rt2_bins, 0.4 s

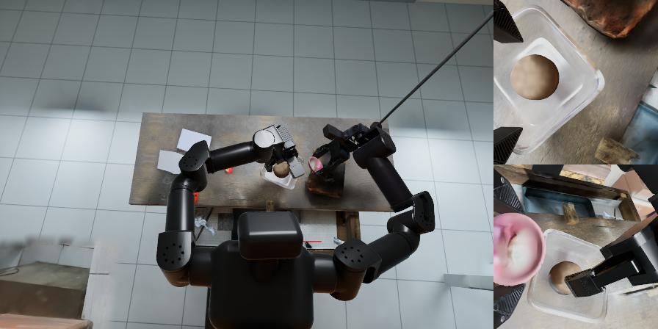R 410 -222 143, -28 55 -78, 94 0 -34, 82. L 429 -89 82, -5 -5 -100, -48 87 -2, 96. Camera 16 49 1312, 32 1 -95, 5 -100 1

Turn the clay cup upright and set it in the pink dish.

0 129 122 127 124 123 131 91 130 124 124 133 122 121 18
